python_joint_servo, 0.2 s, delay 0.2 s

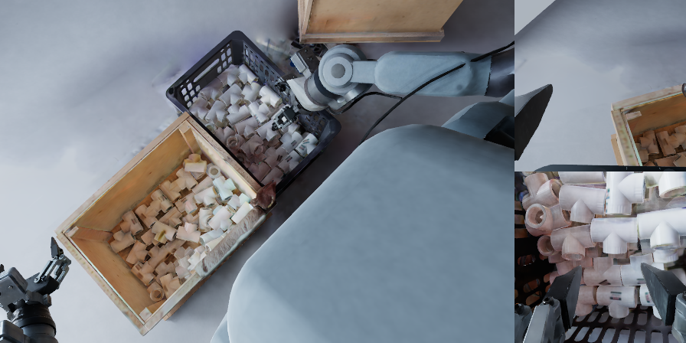R joints -74 28 6 112 106 -39 35, 312 -252 179, 21 28 -94, -9 -95 -31, 54. L joints 104 -44 -57 -127 -46 35 6, 428 333 395, 81 -20 -55, -25 -97 -2, 101. Camera 108 38 1188, 15 -15 -98, -70 -71 0
right.servo_j([-1.297, 0.494, 0.103, 1.961, 1.846, -0.684, 0.617])
right.gripper.move(0.054)
left.servo_j([1.810, -0.773, -0.986, -2.214, -0.805, 0.607, 0.103])
left.gripper.move(0.101)

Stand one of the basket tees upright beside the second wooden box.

right.servo_j([-1.214, 0.467, -0.016, 1.925, 1.861, -0.642, 0.583])
